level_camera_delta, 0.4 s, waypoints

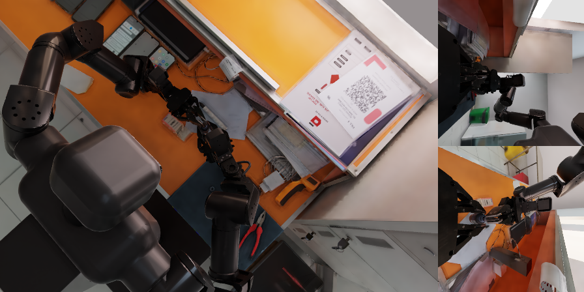R -42 1181 274, -41 50 76, 88 0 48, 25. L -50 1134 284, 71 -21 -68, -69 0 -72, 7. Camera 1317, 0 98 18, 100 0 0

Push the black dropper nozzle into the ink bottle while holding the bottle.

R500494501500500500475 L500507500500500500493
